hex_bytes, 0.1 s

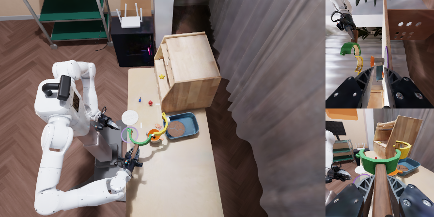R -152 1230 355, 23 36 90, 97 0 -25, 24. L -309 1407 569, 86 -1 -52, 0 100 -1, 21. Camera 1431, 1 89 46, 100 -1 0

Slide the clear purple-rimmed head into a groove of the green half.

800800800800800800FFF7FD85181A800800800BFD
